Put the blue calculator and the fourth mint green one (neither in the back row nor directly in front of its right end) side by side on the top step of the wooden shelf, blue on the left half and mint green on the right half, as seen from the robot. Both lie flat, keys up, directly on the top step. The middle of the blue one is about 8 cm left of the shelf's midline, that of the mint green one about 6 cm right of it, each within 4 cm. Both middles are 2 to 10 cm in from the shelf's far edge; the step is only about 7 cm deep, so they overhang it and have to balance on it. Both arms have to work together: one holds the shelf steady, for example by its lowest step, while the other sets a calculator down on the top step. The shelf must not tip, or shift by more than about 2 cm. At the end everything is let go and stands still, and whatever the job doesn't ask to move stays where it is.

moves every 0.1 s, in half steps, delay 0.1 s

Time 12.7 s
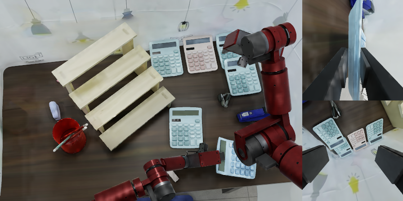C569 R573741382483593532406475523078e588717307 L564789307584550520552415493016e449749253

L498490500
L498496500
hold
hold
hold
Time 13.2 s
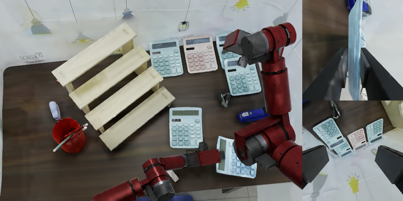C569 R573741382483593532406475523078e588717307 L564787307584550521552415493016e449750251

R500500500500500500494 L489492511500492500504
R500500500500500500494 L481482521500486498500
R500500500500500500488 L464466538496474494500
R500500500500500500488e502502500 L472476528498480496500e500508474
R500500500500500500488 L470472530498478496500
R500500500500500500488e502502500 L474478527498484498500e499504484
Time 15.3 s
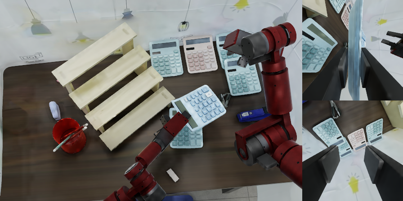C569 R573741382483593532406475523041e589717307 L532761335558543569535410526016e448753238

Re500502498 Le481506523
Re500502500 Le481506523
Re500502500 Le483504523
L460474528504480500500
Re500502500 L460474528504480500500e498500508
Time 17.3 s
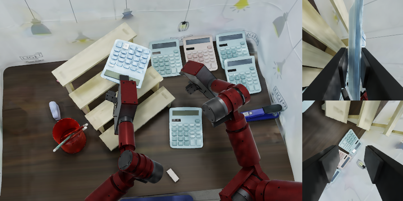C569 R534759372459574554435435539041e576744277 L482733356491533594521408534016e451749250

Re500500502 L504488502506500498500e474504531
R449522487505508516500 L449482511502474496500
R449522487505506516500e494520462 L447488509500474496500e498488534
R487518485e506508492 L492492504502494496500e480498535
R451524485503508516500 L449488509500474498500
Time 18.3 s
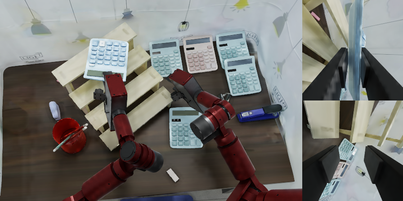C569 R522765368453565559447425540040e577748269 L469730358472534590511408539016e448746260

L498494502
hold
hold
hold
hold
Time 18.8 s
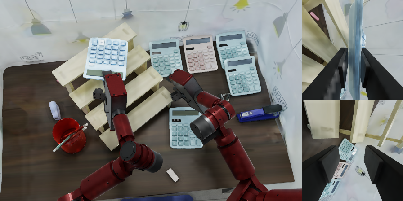C569 R521765368453565559447425540040e577748269 L469730358471533590511408537016e446746263

hold
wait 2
R492504496500496504500 L486502499498496498500
R482510493500492508500 L474504496496492498500
R467518488501484514500e545518513 L448506495492488496500
R453524483501476520500e557520517 L426508494490482493500
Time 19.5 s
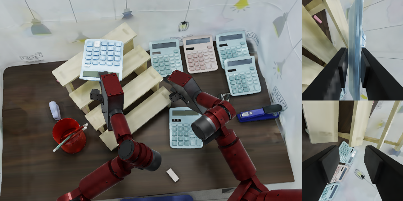C569 R519765367449564558448423538040e577749269 L466730357469535588508408539016e446746263

R461528486501478516500 L416510493490478493500
R465522488501482516500 L412510491490478493500
R479514491499488510500 L430506494492484494500
R494508498 L448504497494488496500e477500521
L472502496496494498500e477500523
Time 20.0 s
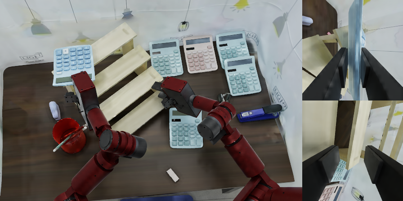C569 R508771363430553547455415529040e587752272 L444733355456546577494413548016e444747264

Re514502507 L490496501
Re516502507
hold
hold
hold
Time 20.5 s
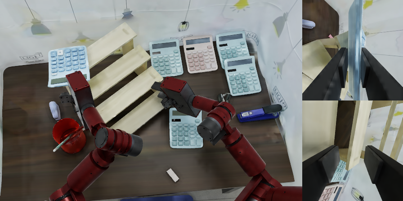C569 R508771363430553547455415529040e589752273 L442733355455546576493413549016e441747266

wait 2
R496504504 L500502500
R490508507
R479514515 L500504500
R471520520 L500506500
R473520518 L500506500
R475518517 L500508500e487502509
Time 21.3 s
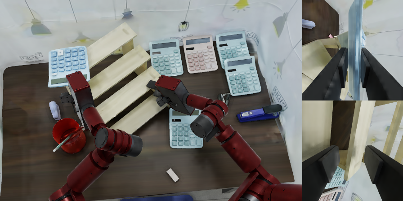C569 R503775367430553547455415529040e587750276 L441734355455546576493413549016e441747266

R481512513500498500494 L500508500500498498500e485502509
R490506507500498502494e507494516 L500504502
R496502504500500500488e511498511 L500506502
R500502502500500498488 L500506500
R500500502500500500488 L500508500
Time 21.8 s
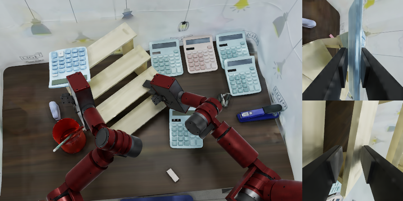C569 R500777369429553546455415529028e586748279 L441735355455547576492413549016e439748267

R500500500500500500488 L500508500
R500500500500500500488 L500508500
R500500500500500500494 L500508500
R500500500500500500494 L500508500
R500500500502500500494e512502507 L500510500
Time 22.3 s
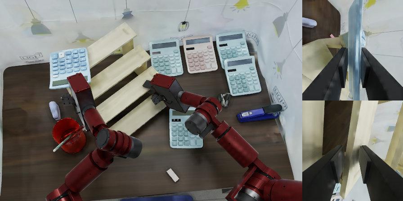C569 R499777369429553546456415529023e586748280 L442737355455547576492413549016e438748266

R500500500502500500504e514502507 L500508500
L500506500
L500504500502500500527
L500502500502500500527
L500500498500500500512
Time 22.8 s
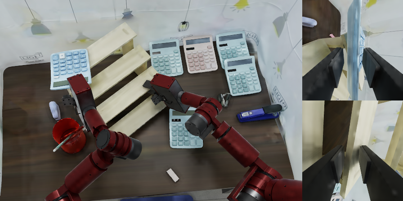C569 R499777369429553547456415529023e588748280 L441739356455546576492413548036e438749266

hold
hold
hold
hold
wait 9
R500500500500500500520 L502498496
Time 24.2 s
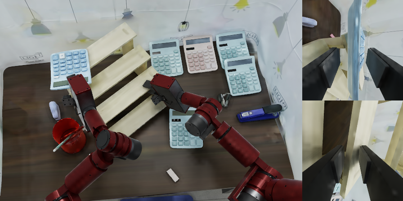C569 R499777369429553547456415529023e588748280 L441739355455546576492413548043e438749265

R502500500500500500520 L502496492
R504498498498502502507 L507492478
R508494494 L514490467
R519488489498500500500 L516490465
R525484483498500498500 L514490463
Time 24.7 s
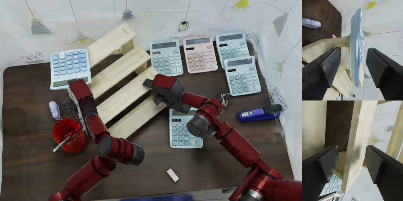C569 R500777369429553547456415528043e589748280 L443737351454546576492413548043e439749264

R539490482501496484512 L512494473
R551498481502492470512 L509496484
R563506484505486452500 L502498494
R573516484506482438500 Le509502488
R579518487508480430500 Le511500487
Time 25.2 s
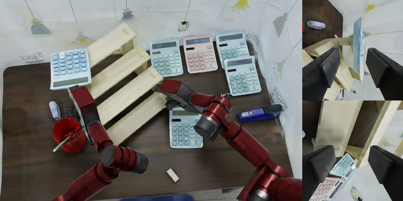C569 R515777362445573541429433522055e594748283 L445735345455546576492413548043e441750262

R581520485508478426500
R575516486508478430500
R569514490506480436500e473480514
R549510493505486454500e470492496
R525508489502492472500
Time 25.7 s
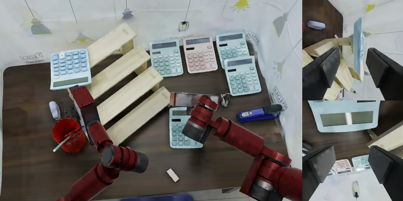C569 R536783359492591540400491502055e593741292 L445735345455546576492413548043e442750260

R514506495501496486500
hold
hold
hold
R500508504 L518500493500508504500
R499518510 L535500488500516508500
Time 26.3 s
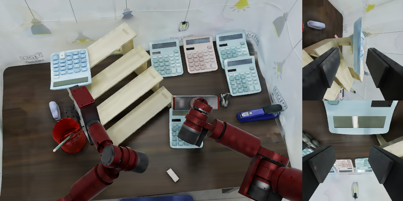C569 R539784358500591541400500499055e591741292 L446735344455546577493413548043e442750259

R499534514 L555516489498526508500
R499546516e485510483 L573534490498536508500
R502546508e483512477 L574564494496534498500e487526443
R498544496496502500500 L570590502495528488500e488528433
R507532482492512500500 L561610490493516480500
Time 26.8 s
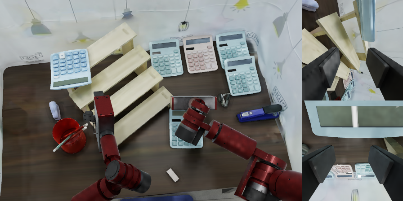C569 R538794361500591541400500499055e589742289 L464745343477546586508413549043e440755251

R514518469488520501500 L551616479493504478500
R515510457480530505500 L537596476495498482500e510508432
R517506447474542506500 L528576474495496486500e524500431
R511504443473544508500 L517552479494496492500
R508504438471544510500 L507524490498498498500
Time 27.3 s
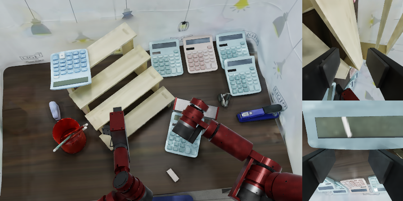C569 R543798350506597523404500528055e585743287 L475769339488552584494415552043e440758236

R503502448475538511500 L502508496e522492473
R498502458481532511500 Le528490470
R502498474490522507500 L500504496
R503494490494512504500
R504476502498502504500
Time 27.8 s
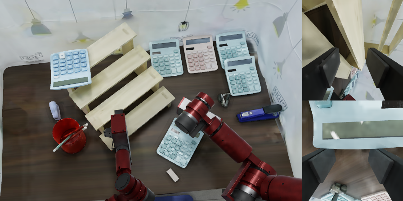C569 R544798339502600504416500554055e582743284 L476771338488553584493415552043e443757231

R503456512500496504500 Le515494487
R495436518501480512508e518486529 Le517492485
R487416519503466522508e526484536
R489418521502454532500
R485422521502442542500
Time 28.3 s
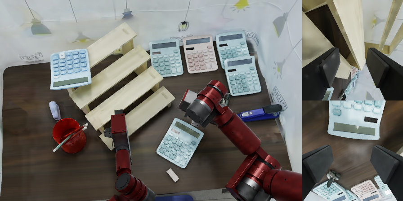C569 R542782342488599502407488536062e585740289 L476771338488553584493415552043e444756229

R495446514499440544500
R502470502499440546500
R507498490499440548500
R509518482499442548500 Le510494493
R505532478501446546500 Le510494493
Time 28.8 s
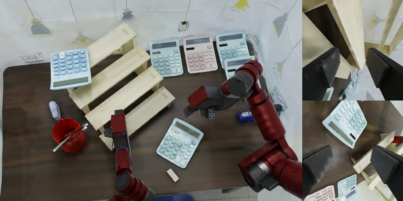C569 R540774341449584481419445479062e597738295 L476770338488553584493415552043e445756229

R499542476505448544500e524496507
R499538478506462534500e510494507
R495528484504476526500
R496516492501486514500
R500504498
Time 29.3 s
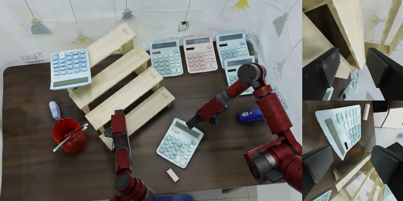C569 R539783335434565462455425451062e603737297 L476771338488553584493415552043e446755228

hold
hold
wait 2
R500512500500498500500
R498522502
R496532502500496500500
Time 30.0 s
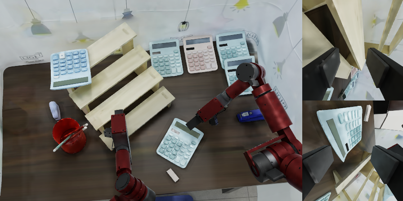C569 R539785335434564460456425450062e603736299 L476771338488553584493415552043e446755228

R494542502500492500500
R494538498
R492530494
R489522489
R487510487e488504493
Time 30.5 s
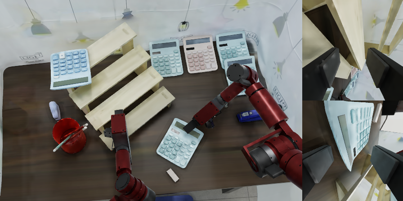C569 R537794334436564458458425449062e601732301 L476771338488553584493415552043e446755228

R489506487
R487502487
R490502491500498500460
R494502494500498500460
R498498498500500500460
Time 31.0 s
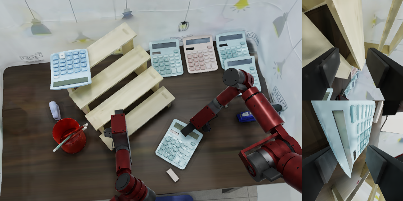C569 R535796332436564458459425448036e599734299 L476771338488553584493415552043e446755228

R500500498500500500473
R500500500500500500486
R500500500500500500486
R500498500500500500486
hold
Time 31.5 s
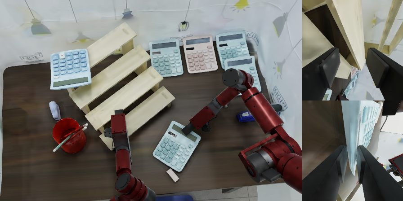C569 R534795331436564458459425448015e599735299 L476771338488553584493415552043e446755228

R500498500
R500496502
R504484504
R506470508
R505468510
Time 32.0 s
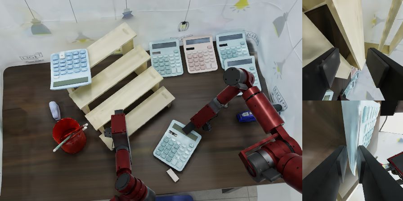C569 R535793332436564457459425448015e599734299 L476771338488553584493415552043e446755228

R503468510
R502480506
R502490504
R502496502
hold
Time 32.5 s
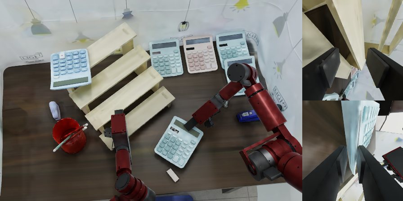C569 R536787333436564458459425448015e600734300 L476771338488553584493415552043e446755228

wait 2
R501486510502506500504 L500504508
R503474520502510498500 L499508514
R508454541506518496500 L497516524
R513432559508526496500 L494522534
R514418569510530497500 L494520534
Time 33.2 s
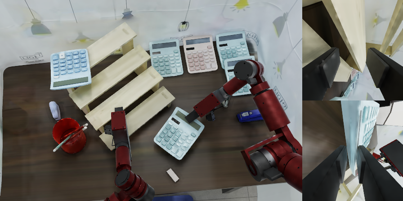C569 R537779340433567467451428451015e600734299 L476773342488553584493415552043e446755230

R516408577512534495500 L496518532
R502408576510534499500 L497512522500500500494
R486410573508534502500e469470514 L497506514500500500494
R462412570502536506500e453466513 L500502506500500500488
R440414567499536514500 L500500502500500500488
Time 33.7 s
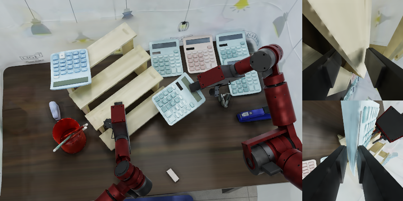C569 R537756361428570496436432466015e597730302 L475777348488553584493415552035e445755235

R432418562499534516500 L500500500500500498488
R428420560497534516500 L500500500500500498488
R429422556497532514500 L500502500500500500488e494502508
R431424554497530514500 L500502500500500500494e494502508
R435438546497530512500 L500500500500500500494
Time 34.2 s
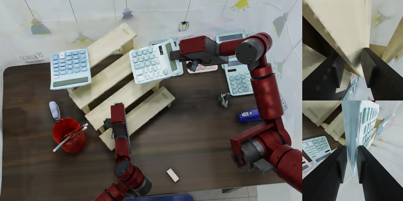C569 R519734379422559520438422490015e585721303 L475777348489553584493415552026e444756236

R438452538497532510500 L500500500500500500494
R438476524500532506500 L500500500500500500504
R439496512500532502500e463512474
R440512502498534500500e468518472
R444524499498536496500
